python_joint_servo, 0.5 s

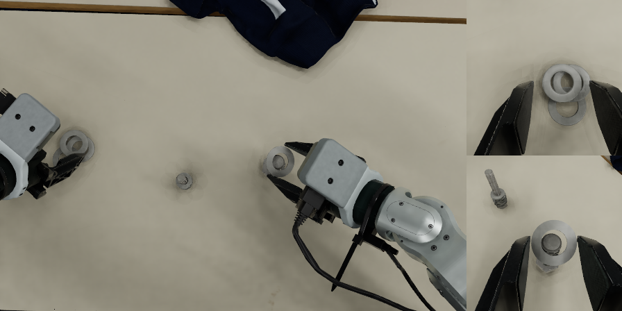R joints -40 -51 27 -18 47 41 23, 309 -50 76, 45 73 -51, 85 -53 0, 35. L joints -55 68 -41 15 -41 39 -40, 346 220 29, 42 -39 -82, -67 -75 1, 43. Camera 241 10 683, 13 0 -99, -3 -100 0
right.servo_j([-0.694, -0.888, 0.465, -0.311, 0.814, 0.710, 0.398])
right.gripper.move(0.035)
left.servo_j([-0.966, 1.182, -0.715, 0.270, -0.723, 0.675, -0.707])
left.gripper.move(0.043)

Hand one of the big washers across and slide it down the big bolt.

right.servo_j([-0.704, -0.871, 0.474, -0.300, 0.811, 0.715, 0.393])
right.gripper.move(0.000)
left.servo_j([-0.966, 1.173, -0.721, 0.280, -0.719, 0.669, -0.717])
left.gripper.move(0.042)
